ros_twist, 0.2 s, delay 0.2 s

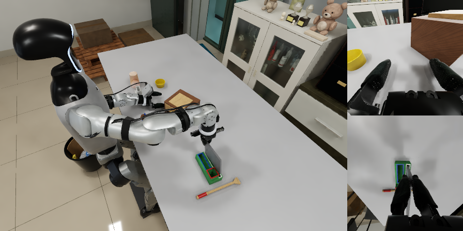R 365 -248 107, 9 0 -100, 99 -8 9, 6. L 348 129 27, 95 -19 -24, -20 -98 -4, 78. Camera 63 -555 719, 31 59 -74, 89 -46 0

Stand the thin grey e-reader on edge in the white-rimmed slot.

right_twist: {linear: {x: -0.001, y: -0.002, z: -0.012}, angular: {x: 0.04, y: -0.01, z: 0.01}}
right_gripper: {position: 0.000}
left_twist: {linear: {x: 0.000, y: 0.000, z: 0.000}, angular: {x: 0.00, y: 0.00, z: 0.00}}
left_gripper: {position: 0.078}
